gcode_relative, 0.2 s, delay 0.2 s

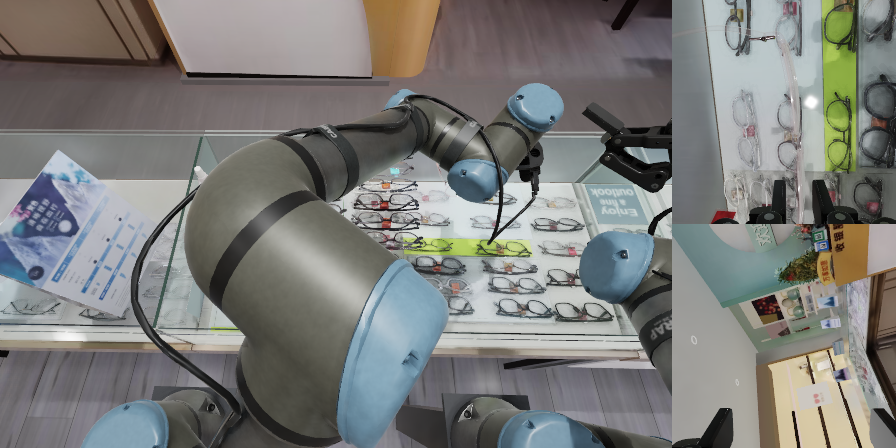R 351 -265 517, 74 66 7, -14 25 -96, 88. L 516 -279 50, 16 2 -99, -99 4 -16, 20. Camera 70 -3 743, 45 2 -90, 2 -100 -1

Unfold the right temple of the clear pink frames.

T2 G91 G1 X-1.5 Y-0.4 Z11.2
